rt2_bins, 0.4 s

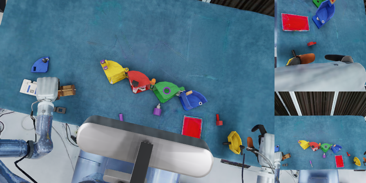R 322 -397 209, 42 41 -81, 90 -7 43, 21, tips 3 102 109, -8 121 133, -13 79 74, -29 85 66, -47 88 59. L 334 374 46, 8 -17 -98, 96 29 3, 3, tips -4 106 103, 14 114 130, 23 76 92, 36 81 76, 55 87 71. Camera 216 -5 1103, 18 4 -98, 23 -97 0

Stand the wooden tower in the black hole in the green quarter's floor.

0 146 206 133 203 137 156 208 128 128 128 128 128 128 128 128 128 128 128 128 128 128 128 144 90 168 88 115 122 255 128 128 128 128 128 128 128 128 128 128 128 128 128 128 128
